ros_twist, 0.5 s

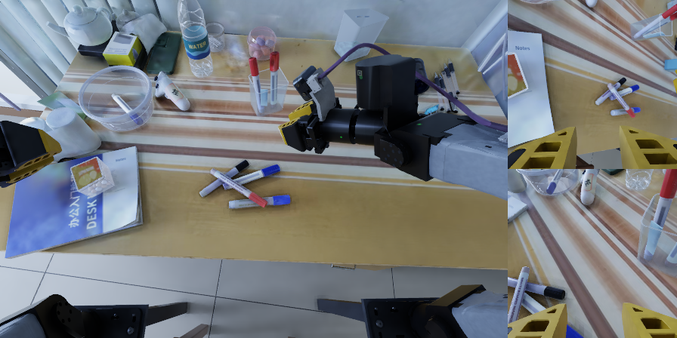R 353 -69 135, 45 72 -53, 79 -59 -14, 33. L 247 304 216, 50 -52 -69, 14 -74 65, 25. Camera 56 10 545, 43 -2 -90, -2 -100 1

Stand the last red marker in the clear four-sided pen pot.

right_twist: {linear: {x: -0.177, y: 0.062, z: -0.034}, angular: {x: -0.63, y: 0.22, z: 0.04}}
right_gripper: {position: 0.034}
left_twist: {linear: {x: 0.000, y: 0.000, z: 0.000}, angular: {x: 0.00, y: 0.00, z: 0.00}}
left_gripper: {position: 0.024}
